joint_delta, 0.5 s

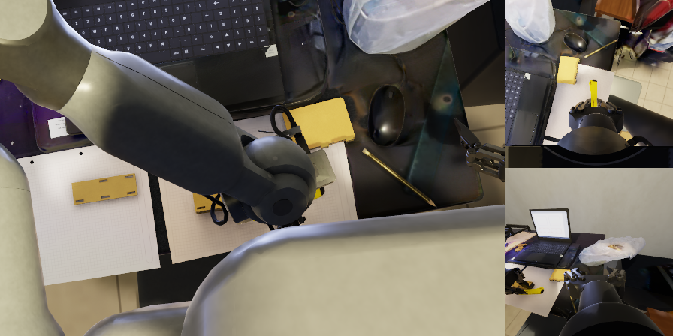R joints 44 -62 -107 138 42 -20 -18, 294 -328 191, 78 24 -59, 27 -96 -3, 89. L joints 150 85 -79 -116 -124 32 -43, 211 -48 55, 4 -12 -99, -96 -29 0, 20. Camera 103 13 1071, 16 -2 -99, -11 -99 0

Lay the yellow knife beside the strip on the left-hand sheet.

L442421586425605480569489
